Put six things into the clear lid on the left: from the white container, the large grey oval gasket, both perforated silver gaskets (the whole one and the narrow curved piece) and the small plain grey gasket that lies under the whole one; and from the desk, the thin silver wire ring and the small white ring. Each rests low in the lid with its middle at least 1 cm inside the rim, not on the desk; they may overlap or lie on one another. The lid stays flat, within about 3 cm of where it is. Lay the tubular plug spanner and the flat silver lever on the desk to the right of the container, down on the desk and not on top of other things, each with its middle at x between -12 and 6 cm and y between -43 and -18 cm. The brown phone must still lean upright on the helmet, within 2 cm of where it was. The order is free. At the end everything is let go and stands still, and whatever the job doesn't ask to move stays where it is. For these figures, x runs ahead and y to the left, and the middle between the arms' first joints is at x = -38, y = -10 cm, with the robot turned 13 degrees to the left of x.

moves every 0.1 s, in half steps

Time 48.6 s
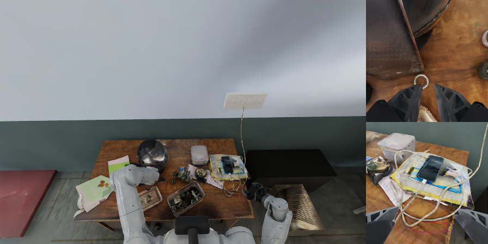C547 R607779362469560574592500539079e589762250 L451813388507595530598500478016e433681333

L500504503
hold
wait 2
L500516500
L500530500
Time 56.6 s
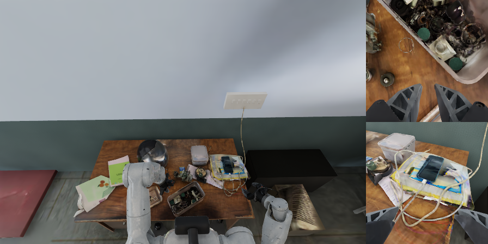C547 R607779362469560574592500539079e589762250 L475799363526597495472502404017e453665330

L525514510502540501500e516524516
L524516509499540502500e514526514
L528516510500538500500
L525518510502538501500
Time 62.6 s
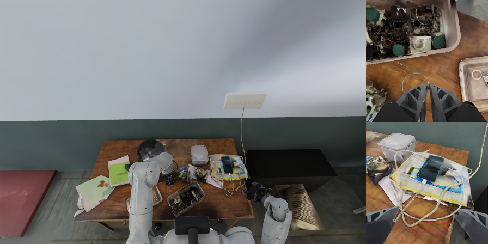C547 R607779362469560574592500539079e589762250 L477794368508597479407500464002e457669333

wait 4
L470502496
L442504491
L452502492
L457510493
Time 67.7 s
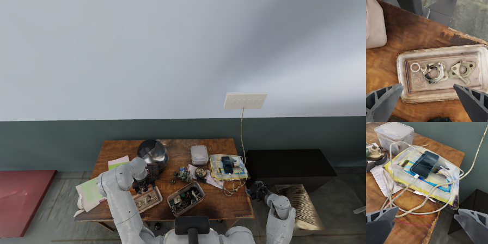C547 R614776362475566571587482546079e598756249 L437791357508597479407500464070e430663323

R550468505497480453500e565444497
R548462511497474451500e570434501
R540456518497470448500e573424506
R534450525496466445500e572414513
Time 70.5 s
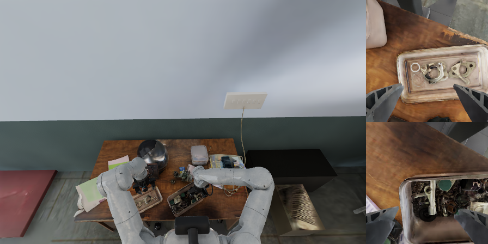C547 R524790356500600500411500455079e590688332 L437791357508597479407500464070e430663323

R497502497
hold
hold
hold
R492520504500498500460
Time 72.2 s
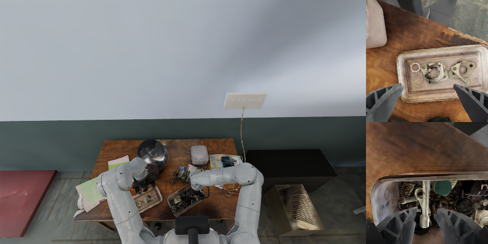C547 R520803357499600499412499453029e577686337 L437791357508597479407500464070e430663323

R503504505
R502502504
hold
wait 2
R499514502
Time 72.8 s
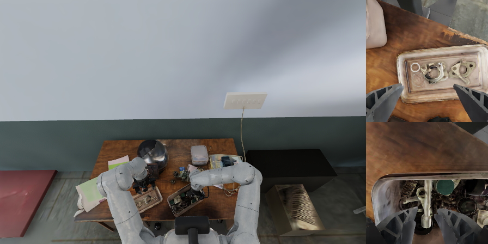C547 R520804357500600500412500453029e575684338 L437791357508597479407500464070e430663323

R499528502
R500534500
R501530498e468502507
R500524500e464492506
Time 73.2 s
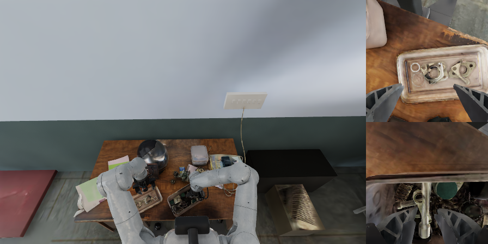C547 R520810357499600500412499453029e571687339 L437791357508597479407500464070e430663323

R505518504
R503512503
R501512498
R498506499500500500493e480492502
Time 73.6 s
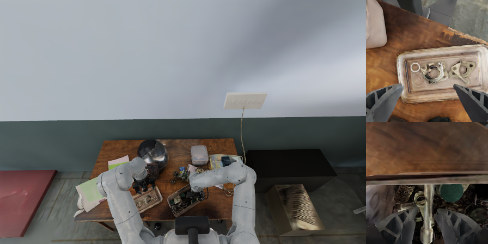C547 R520812358500600500412500453027e569687340 L437791357508597479407500464070e430663323

R500504500500500500493e482490500
R503498503501498498486
R502498501500500500487
R500498500500500500489
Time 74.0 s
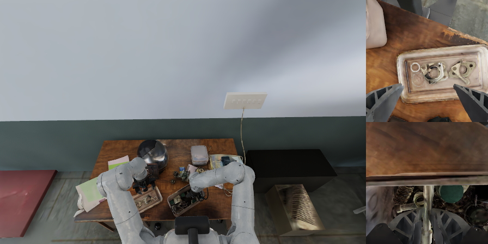C547 R520812358500600500412500453013e567686340 L437791357508597479407500464070e430663323

R500500500500500500492
R500500500500500500495
R500500500500500500495
R502476501
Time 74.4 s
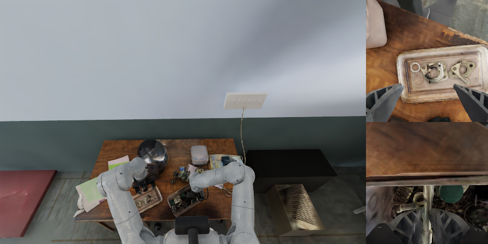C547 R520812358500600500412500453012e567686340 L437791357508597479407500464070e430663323

R503452503
R505424507
R508410506
R512406507
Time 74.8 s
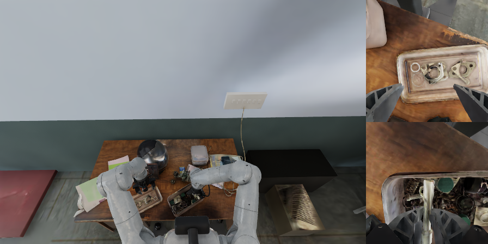C547 R521798358500600499412500453012e570675336 L437791357508597479407500464070e430663323

R513408506
R509444505
R502478504
hold
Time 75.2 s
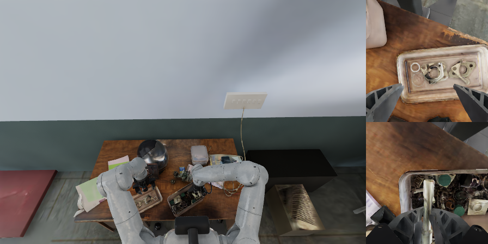C547 R523789358500600500412500453012e574669332 L437791357508597479407500464070e430663323

hold
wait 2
R529500490
R557502482500496500490
R550502484
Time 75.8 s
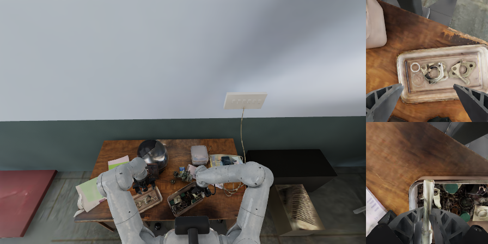C547 R529789356500600500413500451012e579668330 L437791357508597479407500464070e430663323

R548506483
R561512480500498500490
R569516477
R565522476499498502490
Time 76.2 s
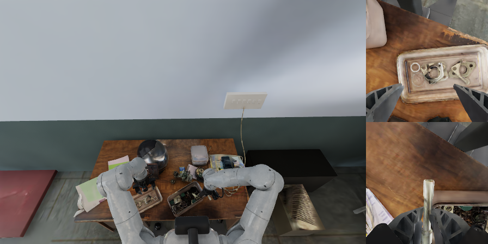C547 R541791353500600500414500450012e588669326 L437791357508597479407500464070e430663323

R563528477
R565532476497498500490
R544524482
R543530483
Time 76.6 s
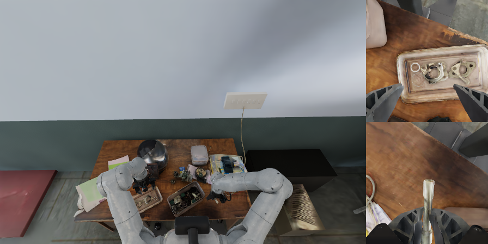C547 R552796350500600500415500448012e597672322 L437791357508597479407500464070e430663323

R549540481500498500490
R557548475500498500490e544534482
R538532479e533526486
R535536480496500502490
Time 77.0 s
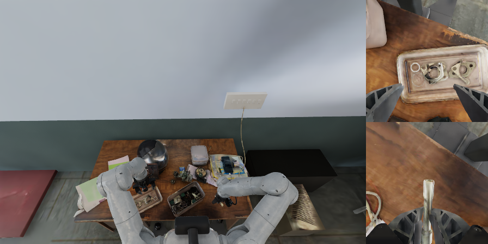C547 R561804347500600501416500446012e603677319 L437791357508597479407500464070e430663323

R544544482499496502490
R549546481
R545548480
R547552482498498499490
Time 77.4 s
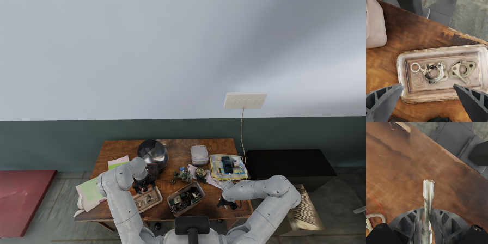C547 R570812344500600501417500444012e607682318 L437791357508597479407500464070e430663323

R539550481
R528544485
R515534492
R508526494
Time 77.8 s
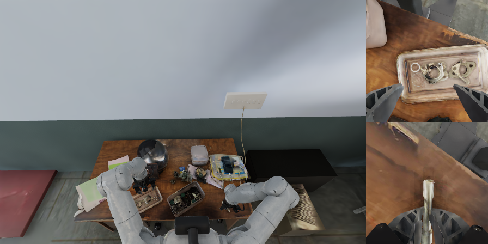C547 R575820342500600500417500444012e607686319 L437791357508597479407500464070e430663323

R500514497499500502514
R498506499499498502511
R499502502500498500509
hold
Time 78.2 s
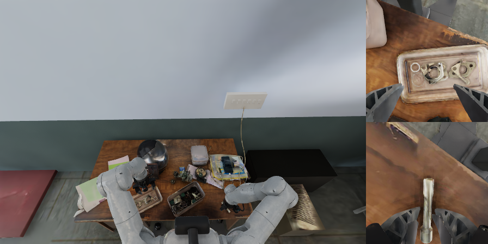C547 R575821342500600500417500444022e607687319 L437791357508597479407500464070e430663323

hold
hold
R497482500
R494462501
R482442509502500501506
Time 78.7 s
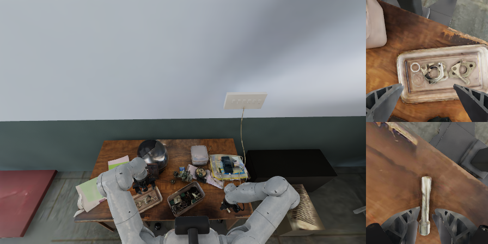C547 R574816342500600499417500444024e607684318 L437791357508597479407500464070e430663323

R471434513503498500506
R459428518
R451424519503496500500
R454428521503494500500
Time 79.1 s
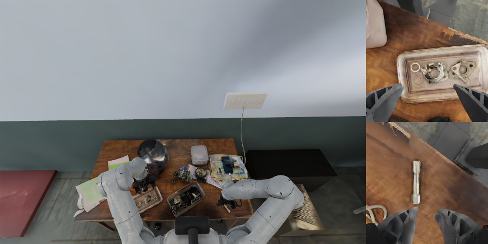C547 R566803344501600500418500443028e606676315 L437791357508597479407500464070e430663323

R458434519503494500500
R476462514
R491486508
hold
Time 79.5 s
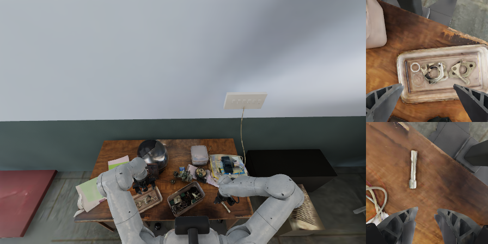C547 R562796346501600501419501441028e604671315 L437791357508597479407500464070e430663323

hold
R471494507
R442490517501498498500
R456494515
R457498514501496498500
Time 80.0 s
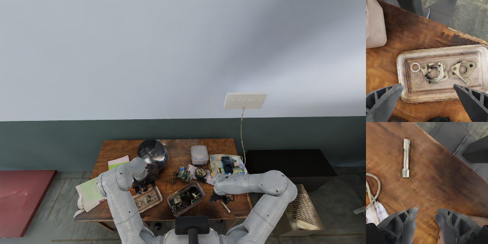C547 R554795348501600501420502440028e599671319 L437791357508597479407500464070e430663323

R443496518501496498500
R434494520
R434498520501496498500
R431500523
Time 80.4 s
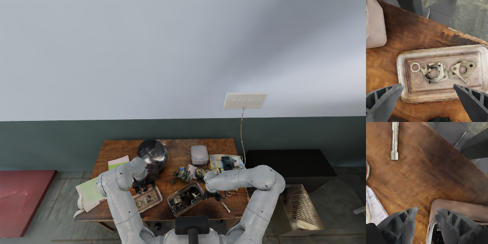C547 R541794352503600502421503439028e588670327 L437791357508597479407500464070e430663323

R431502523501494498500
R435516522501494498500
R438530518
R444534514501496498500
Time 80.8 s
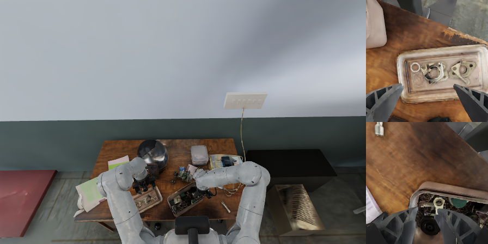C547 R529797356504600503423505437028e577673333 L437791357508597479407500464070e430663323

R468522507
R478522505
R481526507
R481528505
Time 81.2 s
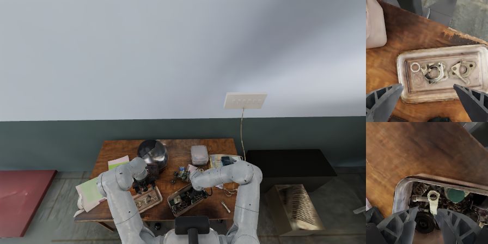C547 R524801358504600503423505436028e571677336 L437791357508597479407500464070e430663323

R483524504
R486520504
R487516503
R492512501
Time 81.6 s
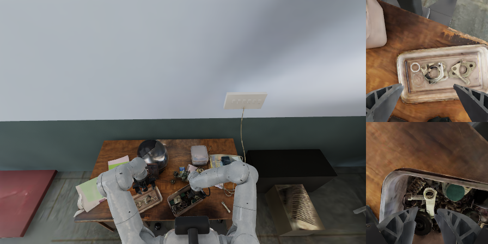C547 R522805358504600503423505436028e568680338 L437791357508597479407500464070e430663323

R493510502
R493510502e477496502
R493510502e475494502
R496508505
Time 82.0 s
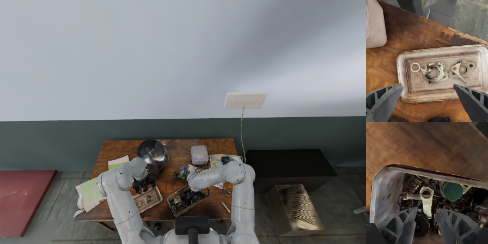C547 R520807358504600503424505436028e565681339 L437791357508597479407500464070e430663323

R496506505
R497504500
hold
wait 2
R500516500
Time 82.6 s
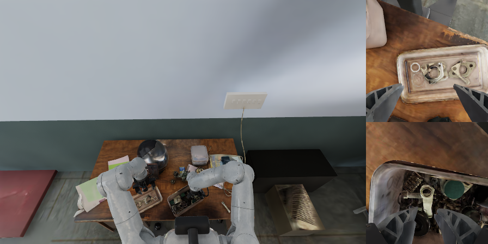C547 R520808359504600503423505436028e564681339 L437791357508597479407500464070e430663323

R503530500500502500500
R504534498500504500500
R503530500
R503524500e475504502
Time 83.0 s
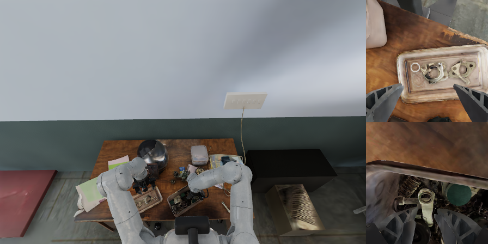C547 R520813359504600503422505437028e563685340 L437791357508597479407500464070e430663323

R503522500e470500501
R506514502
R503508505
R500506500500500500493
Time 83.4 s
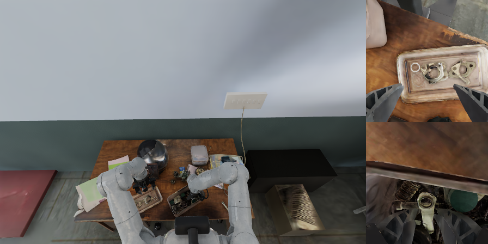C547 R520816359504600503422505437028e559685340 L437791357508597479407500464070e430663323

R500502500500500500493e488496498
R500500500500500500486e488494498
R502498504501500498487
R500500503500500500488
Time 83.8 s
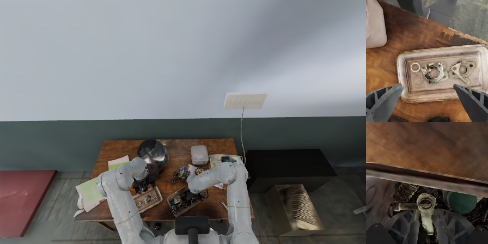C547 R520816359504600503422505438019e558685340 L437791357508597479407500464070e430663323

R500500503500500500493
R502500501500500500493
R506474502500500500493
R509448505
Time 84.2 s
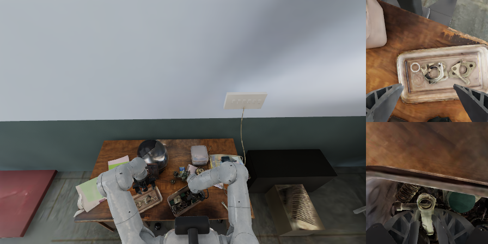C547 R521814358504600502422505437019e559682339 L437791357508597479407500464070e430663323

R520420507
R531406503
R541406500
R545412499
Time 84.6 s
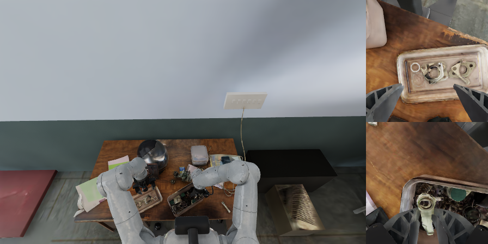C547 R527797358504600502422505437019e566670334 L437791357508597479407500464070e430663323

R528450500
R510480503
hold
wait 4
R526502488503500503490
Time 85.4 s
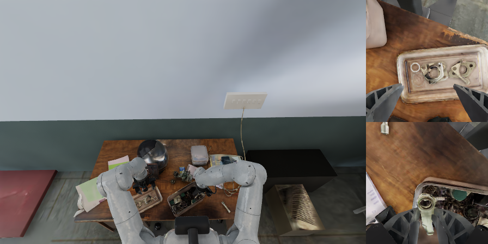C547 R530792358504600504422505437019e571665330 L437791357508597479407500464070e430663323

R553502474506500505490
R567512467506502505490
R564518467506502505490
R553520471505502504490
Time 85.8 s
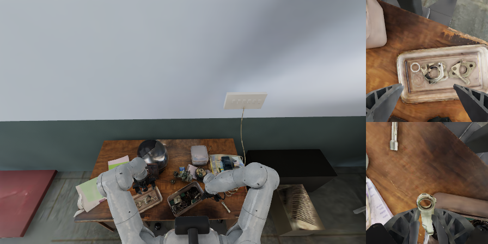C547 R542795352500600509422505438019e582665327 L437791357508597479407500464070e430663323

R546532476505502504490
R544546479506500505490
R543552473503502505490
R537558474503502505490
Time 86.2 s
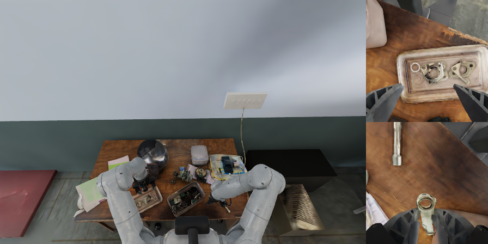C547 R550803349496599514422505438019e588669326 L437791357508597479407500464070e430663323

R532566480505502504490
R523550482
R519546487500502503490e519542508
R518550494506500505490e520548507
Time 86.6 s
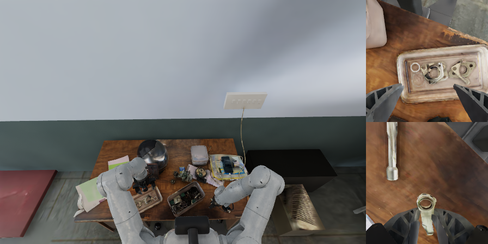C547 R554812347494599516422505438019e591676328 L437791357508597479407500464070e430663323

R517552488
R513546487
R505532497
R501522498
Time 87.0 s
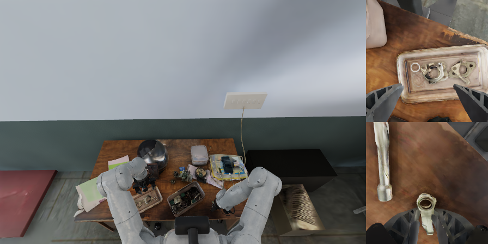C547 R556821345493598517421505438019e592684330 L437791357508597479407500464070e430663323

R499510502502500501514
R499504502502500501511
R502502501500500500507
hold
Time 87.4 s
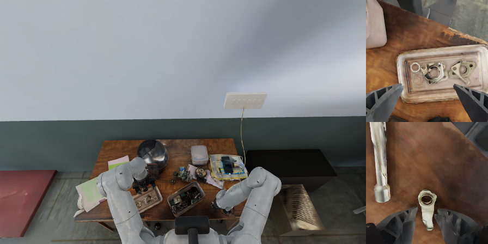C547 R556821346492598518421505438029e592685330 L437791357508597479407500464070e430663323

hold
hold
R500480497
R500458497
R497434497502500501540
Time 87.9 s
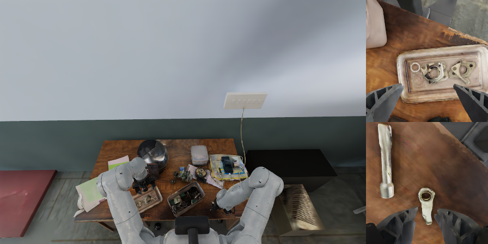C547 R556818345493598517422505438029e593682329 L437791357508597479407500464070e430663323

R497424495503500500540
R495412491503500500528
R495404491502500501508
R495408491
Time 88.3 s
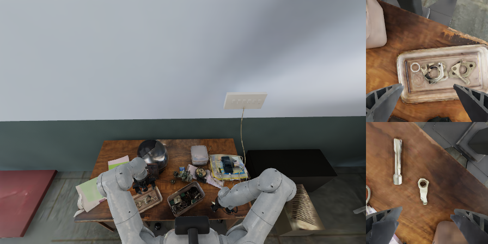C547 R556800341492598516422504438069e596667319 L437791357508597479407500464070e430663323

R495416493
R497450497
R498480506
hold
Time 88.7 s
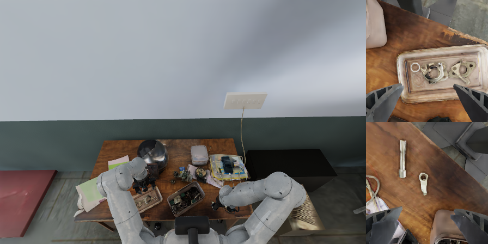C547 R555792341492598517422505438069e597660312 L437791357508597479407500464070e430663323

hold
hold
hold
hold
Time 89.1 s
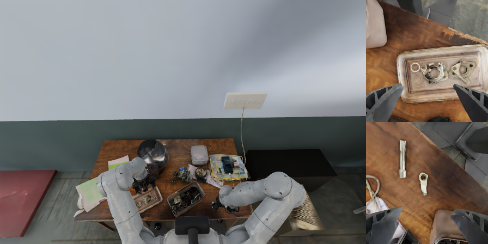C547 R555792341492598517422505438069e597660312 L437791357508597479407500464070e430663323

hold
hold
hold
hold
